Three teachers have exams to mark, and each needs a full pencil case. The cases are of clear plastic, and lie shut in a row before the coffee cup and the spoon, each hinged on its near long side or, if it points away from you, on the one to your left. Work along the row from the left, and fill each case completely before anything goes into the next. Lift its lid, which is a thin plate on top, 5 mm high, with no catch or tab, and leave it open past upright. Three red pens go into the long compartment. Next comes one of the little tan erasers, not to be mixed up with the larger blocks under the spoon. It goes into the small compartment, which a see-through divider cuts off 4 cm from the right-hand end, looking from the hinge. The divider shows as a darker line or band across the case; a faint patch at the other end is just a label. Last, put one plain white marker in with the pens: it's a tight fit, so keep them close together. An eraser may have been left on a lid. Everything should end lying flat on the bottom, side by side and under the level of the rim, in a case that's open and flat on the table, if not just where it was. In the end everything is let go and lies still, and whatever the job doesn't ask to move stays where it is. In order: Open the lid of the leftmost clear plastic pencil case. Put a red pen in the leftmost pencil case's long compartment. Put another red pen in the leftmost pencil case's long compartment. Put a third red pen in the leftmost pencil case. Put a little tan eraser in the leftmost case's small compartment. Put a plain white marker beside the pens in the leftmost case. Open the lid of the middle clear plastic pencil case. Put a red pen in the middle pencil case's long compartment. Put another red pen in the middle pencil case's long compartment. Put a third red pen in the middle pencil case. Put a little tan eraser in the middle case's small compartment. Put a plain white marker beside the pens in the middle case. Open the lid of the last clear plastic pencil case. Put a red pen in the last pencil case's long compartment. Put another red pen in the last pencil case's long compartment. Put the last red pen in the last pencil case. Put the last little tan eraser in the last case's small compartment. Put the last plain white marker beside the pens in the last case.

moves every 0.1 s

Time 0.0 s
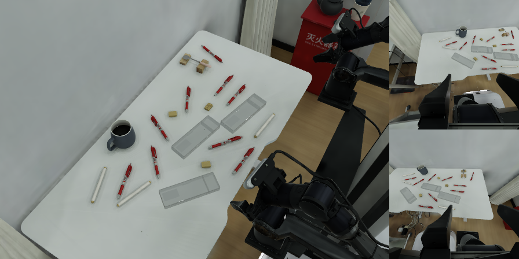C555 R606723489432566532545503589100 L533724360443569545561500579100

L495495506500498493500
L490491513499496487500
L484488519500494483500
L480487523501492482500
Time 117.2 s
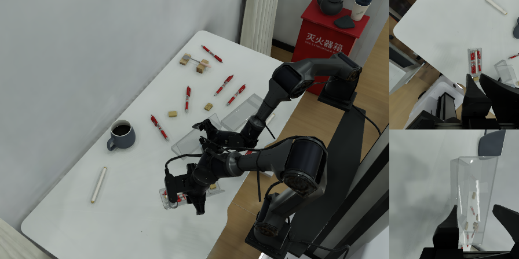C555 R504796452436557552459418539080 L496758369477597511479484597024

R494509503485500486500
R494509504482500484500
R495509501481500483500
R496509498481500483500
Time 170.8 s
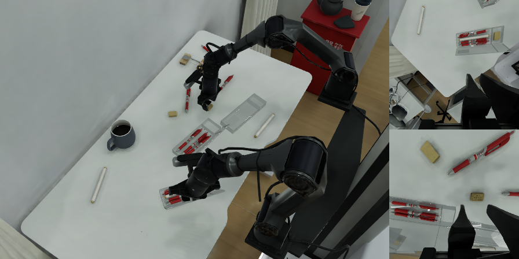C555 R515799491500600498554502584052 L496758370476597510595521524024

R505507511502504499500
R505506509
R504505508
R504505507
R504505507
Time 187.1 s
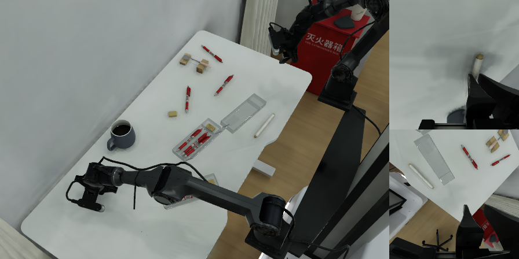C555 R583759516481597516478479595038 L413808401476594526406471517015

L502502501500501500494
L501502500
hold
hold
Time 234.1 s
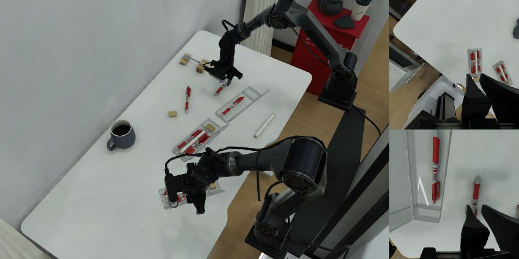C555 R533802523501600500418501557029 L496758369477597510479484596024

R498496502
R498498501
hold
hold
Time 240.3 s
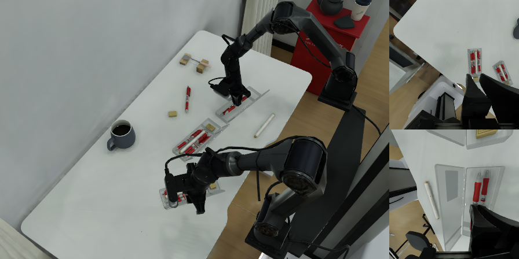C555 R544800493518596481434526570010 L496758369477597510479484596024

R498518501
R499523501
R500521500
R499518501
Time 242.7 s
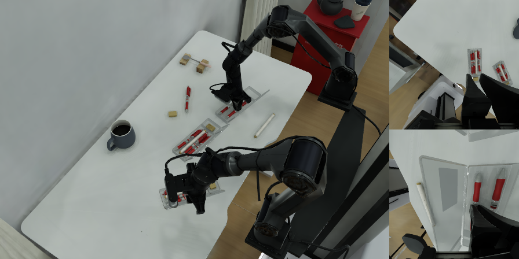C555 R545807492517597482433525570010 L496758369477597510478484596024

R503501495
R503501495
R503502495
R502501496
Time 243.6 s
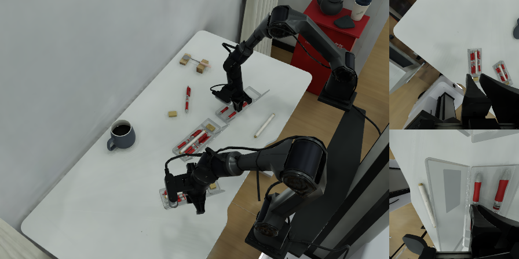C555 R546808491517597482433525570010 L496758369477597510478484596024

R500501500500500499514
R500501500500500499508
hold
hold
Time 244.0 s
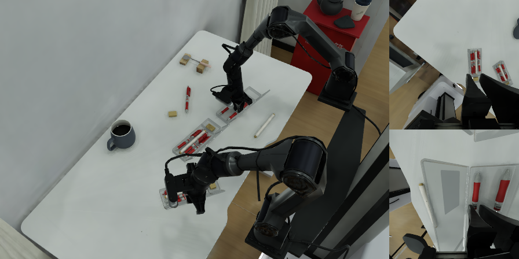C555 R546808490517597482433525570018 L496758369477597510478484596024

R499499502
R499499502
R499499502
R499495503
R500491505
R499482505
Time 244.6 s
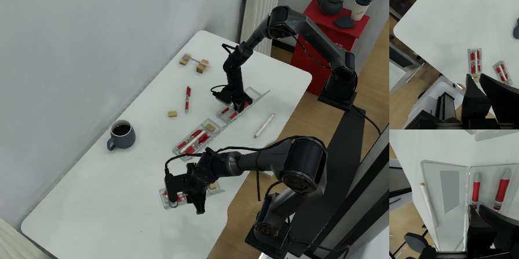C555 R546807490519596481433526570018 L496758369477597510478484596024

R496474506
R489469508501497503500
R483467509501494505500
R473474512502489507500
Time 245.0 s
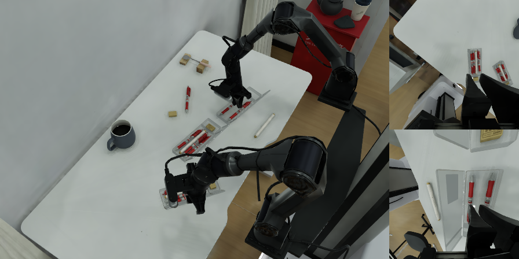C555 R543799491517597481431525568018 L496758369477597510478484596024

R466480513503486509500
R461486515503483511506
R460491515503482511506
R461494515504481510500
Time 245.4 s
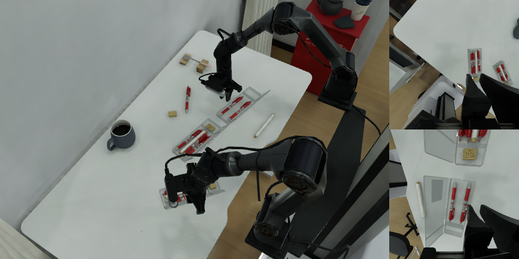C555 R530795495508599486419515556023 L496758369477597510478484596024

R462496514504481509500
R462497514505481509500
R461498513505481509500
R461500513506481509500
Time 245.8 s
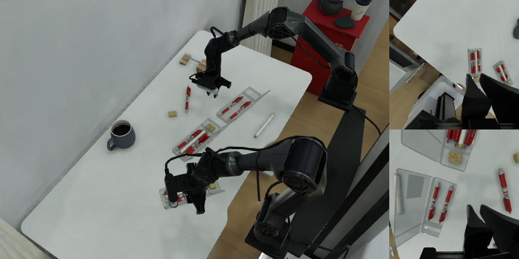C555 R517795500500600491409504540023 L496758369477597510478484596024

R461502513506481509500
R461503512506481509500
R463503512506482508500
R474501508505487506500
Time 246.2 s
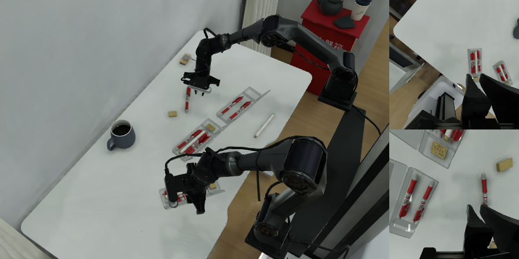C555 R505797504492600495403493523023 L496758369477597510478484596024

R478501507505489505500
R480502506505490504500
R479502506505490504500
R484501504504492503500
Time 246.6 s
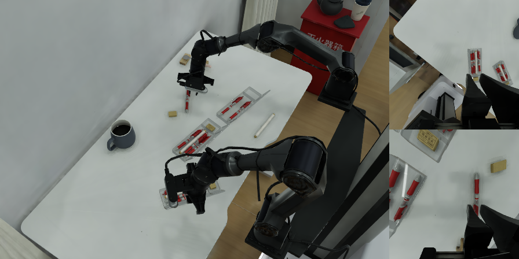C555 R499798505488599498402489514023 L496758369477597510478484596024

R487501503503493503500
R489501503503494503500
R489501503503494502500
R489501503503495502500
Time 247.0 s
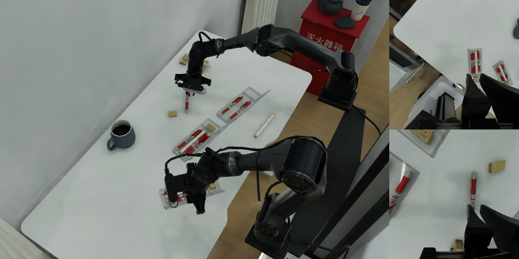C555 R496800506486599499401486508023 L496758369477597510478484596024

R489500502503495502500
R490501502503495502500
R492500502503495502500
R494498501502496502500
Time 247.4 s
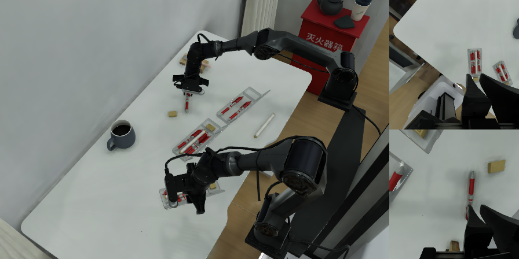C555 R494801507485599500401485505023 L496758369477597510478484596024

R496497501502497501500
R496496501
R496496501
R497497501
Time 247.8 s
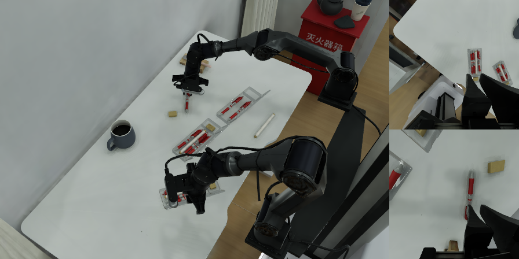C555 R493801507485599500401485503023 L496758369477597510478484596024

R498498501
R499499500
R499499500
hold
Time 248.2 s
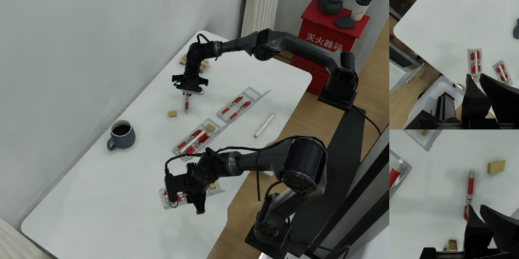C555 R493801507485599501401485502023 L496758369477597510478484596024

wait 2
R498512498500501501500
R497526496
R497526496
R498521496
R498511499
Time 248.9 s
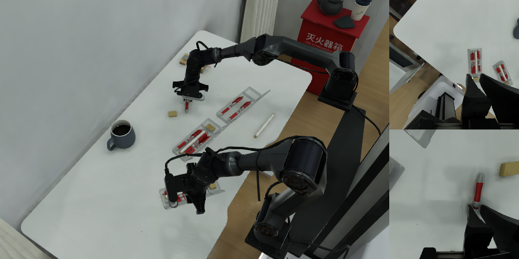C555 R493808505486599501401486501023 L496758369477597510478484596024

R496504500
R496502500
R497503500
R498503500
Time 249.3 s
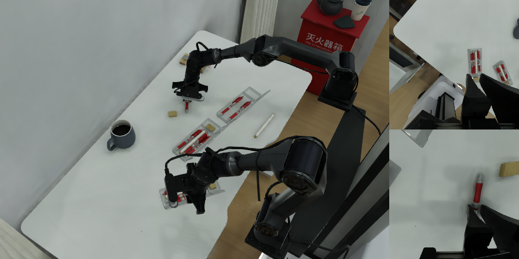C555 R493809505485599501401485501023 L496758369477597510478484596024

R498503500
R498503500500501501477
R498503500500501501477
R498502500500501501490
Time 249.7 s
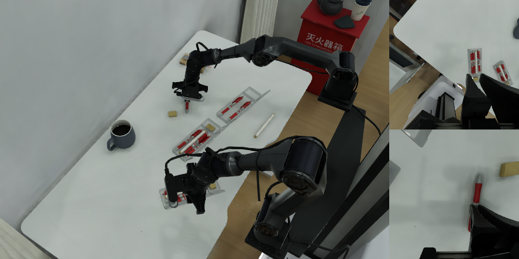C555 R493809505485599501401485501010 L496758369477597510478484596024

R498502500499501501491
R499502500499501501491
R503489503499503500491
R508477505498504499491
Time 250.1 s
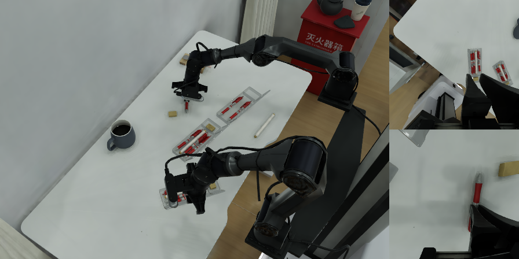C555 R493808505485599501401485502010 L496758369477597510478484596024

R519473502497508497491
R525471499496511496491
R531477496494515495491
R535484494494517495491
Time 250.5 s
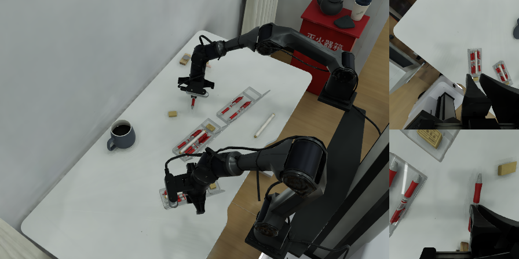C555 R502801503490600499401491513010 L496758369477597510478484596024

R538487492494519494491
R538488492494519494491
R538489492494519493491
R539490492494519493491
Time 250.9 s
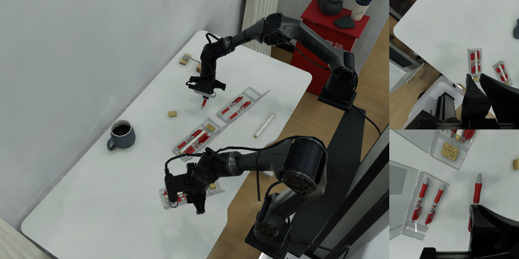C555 R514799500498600495405500532010 L496758369477597510478484596024

R539492492495519493491
R540494491495519493491
R539495491496519492491
R538496492496519492491
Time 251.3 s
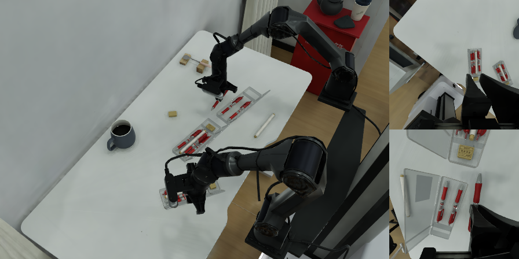C555 R527798497506599491414510550010 L496758369477597510478484596024

R527496495497514495491
R523497496498512496491
R521498496498511496491
R521498496498511496491
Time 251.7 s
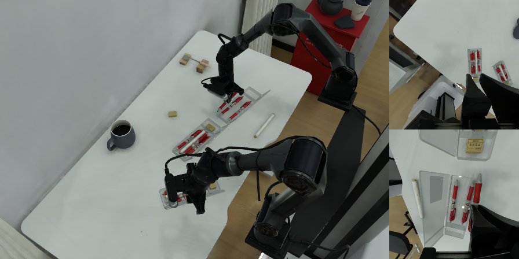C555 R535798495510599489421515559010 L496758369477597510478484596024

R517498497498509497491
R514498498499507497491
R511499498499506498491
R511499498499506498491
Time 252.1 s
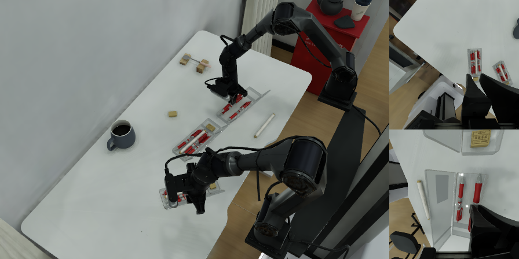C555 R539799494513598488425518564010 L496758369477597510478484596024

R511499498499506498491
R510499498499506498491
R510499498499506498491
R508499499499505499491
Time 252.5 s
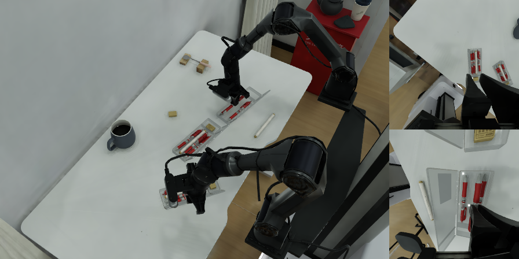C555 R541800493514598487428519567010 L496758369477597510478484596024

R506498499499503499491
R504497500
R503496500
R503496500
R503496500
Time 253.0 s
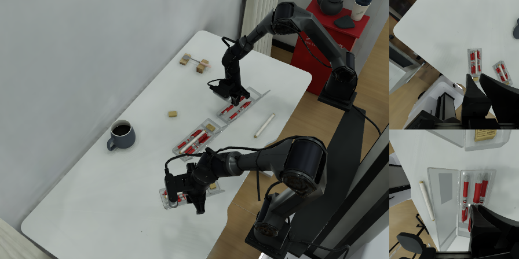C555 R542800493514598487429519568010 L496758369477597510478484596024

R503497500
R503498500
R502499500
hold
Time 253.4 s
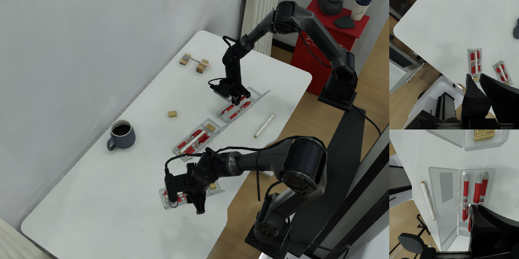C555 R543800493514598486430520569010 L496758369477597510478484596024

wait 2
R500507501
R499514503
R499514502
R497517502
R495517501
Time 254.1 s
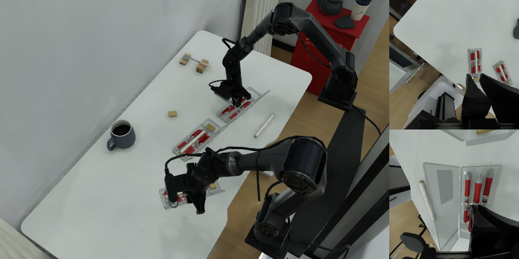C555 R544803493516598486432521570010 L496758369477597510478484596024

R494515501
R494514501
R494513501
R494510501
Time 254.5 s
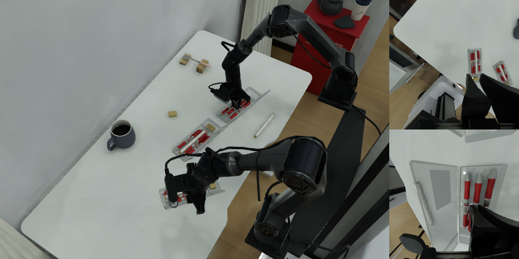C555 R544807493516598486432521570010 L496758369477597510478484596024

R495507501
R495505501
R497504498
R499504496
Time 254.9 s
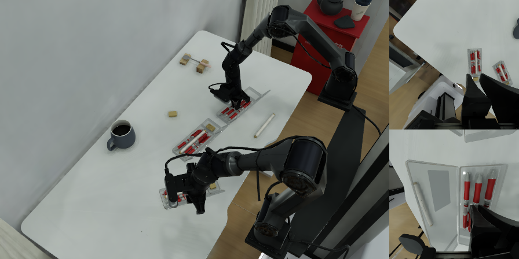C555 R543807493515598486432521570010 L496758369477597510478484596024

R501504494
R503503494
R502502495
R499501496
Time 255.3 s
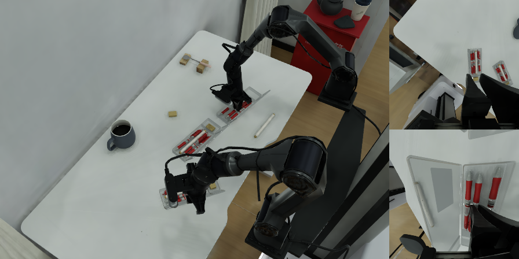C555 R545808492516598485432521570010 L496758369477597510478484596024

R497501497
R497501497
R497501497
R497501498
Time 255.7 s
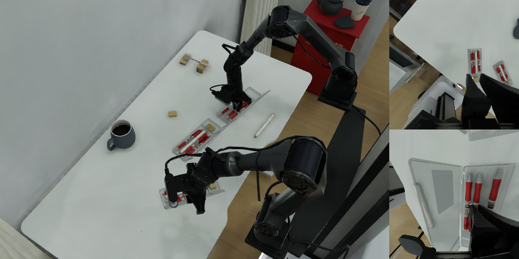C555 R545808492515598486432520570010 L496758369477597510478484596024

R498500499
hold
hold
hold
R500500500499500500514
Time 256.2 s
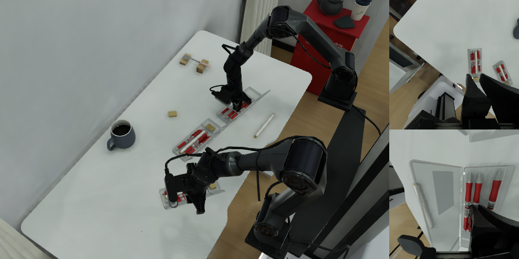C555 R544808491515598486431520569011 L496758369477597510478484596024

R500500500499500500507
hold
hold
hold
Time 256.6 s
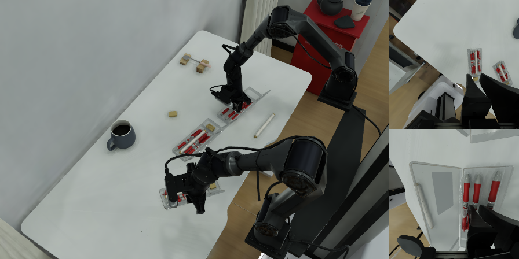C555 R544808491514598485431520569017 L496758369477597510478484596024

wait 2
R501496502
R501492503
R500484504
R500477504
R493472502501502501500
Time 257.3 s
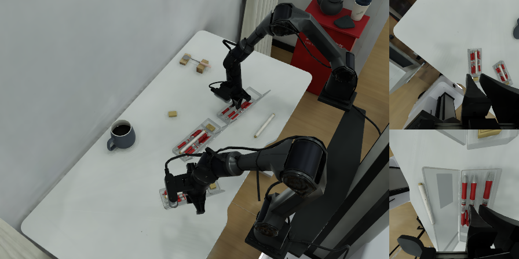C555 R543803492513598485431520569017 L496758369477597510478484596024

R486470500502504502500
R475477499503509505505
R465484498503511507505
R459490497503512508510
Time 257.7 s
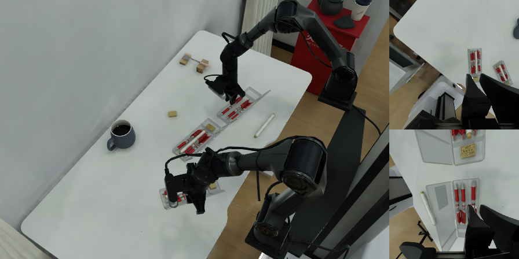C555 R535796492506599486437514576023 L496758369477597510478484596024

R456492496503513509508
R457495496502514509511
R458498496502514509508
R457499496501514510510
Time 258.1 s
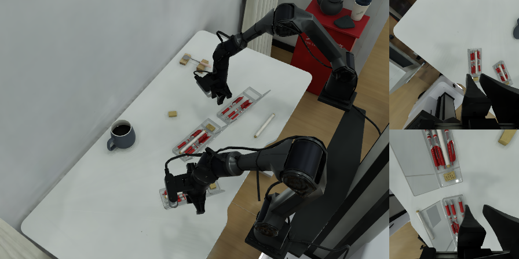C555 R521793491495599489448507585037 L496758369477597510478484596024

R455500496501515510507
R455502496500514511500
R455503496500514511500
R455505496500514511500
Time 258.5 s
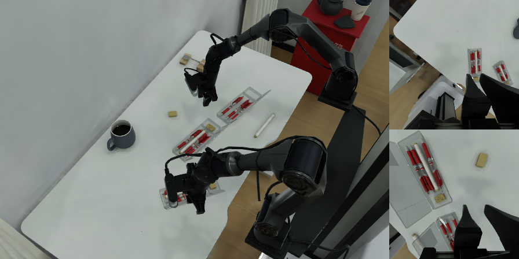C555 R509793490484598491459502591042 L496758369477597510478484596024

R454506496499514511500
R455506496499514511500
R457505497499513510500
R469504497499509508500
